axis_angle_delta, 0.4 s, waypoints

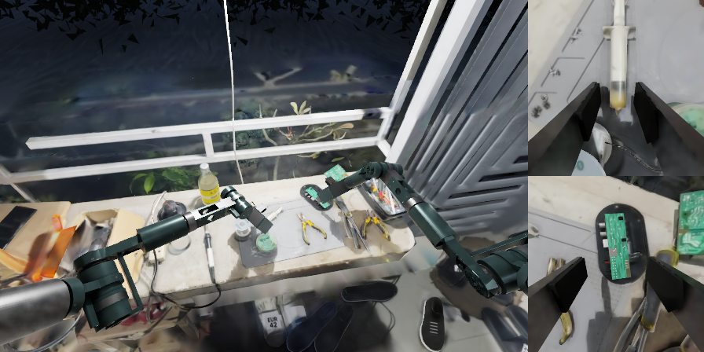R 741 -240 74, 41 25 -88, 52 -85 0, 64. L 651 13 28, 29 -31 -91, -72 -70 0, 34. Base. Camera 107 1 820, 71 0 -71, 0 -100 0

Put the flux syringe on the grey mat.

right position: 0.0 0.0 0.0; rotation: 0.70 0.37 0.61 0.1; gripper: 6.5
left position: -0.6 0.7 2.1; rotation: -0.79 -0.14 0.60 0.2; gripper: 6.0
base: 0.0 0.0 0.0
